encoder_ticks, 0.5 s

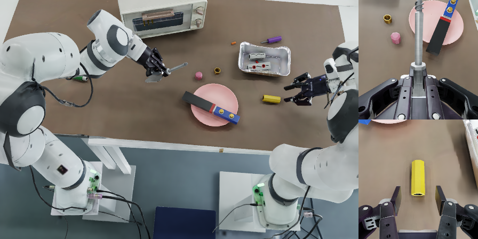R joints -25 -11 -3 -151 44 112 -139, 361 -425 59, 3 71 -71, 100 -8 -4, 52. L joints -40 -10 8 -142 -58 134 102, 390 78 115, -9 -66 -75, -100 2 10, 17. Camera -223 -1 1111, 38 1 -92, 7 -100 2
1764,1924,2013,334,2550,3320,469,52,1594,1936,2135,431,1392,3577,3213,17

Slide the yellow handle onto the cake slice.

1767,1910,2004,317,2557,3332,446,52,1594,1936,2135,431,1392,3577,3213,0
